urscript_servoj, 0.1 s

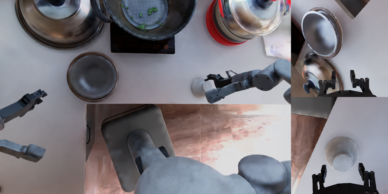R joints 10 108 -27 -123 22 11 65, 259 -342 95, -2 14 -99, 98 18 0, 69. L joints -72 76 69 -92 -2 -51 -62, 430 301 173, 25 -52 -82, -34 74 -58, 31. Camera 356 82 766, -6 -18 -98, -32 -93 19
servoj([0.1814, 1.8838, -0.4773, -2.1475, 0.3808, 0.1941, 1.1264]) # right
rq_move(4) # right
servoj([-1.2593, 1.3217, 1.1978, -1.6030, -0.0293, -0.8988, -1.0801]) # left
rq_move(142) # left

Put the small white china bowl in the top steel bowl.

servoj([0.1659, 1.8696, -0.4813, -2.1426, 0.3644, 0.1960, 1.1126]) # right
rq_move(2) # right
rq_move(140) # left
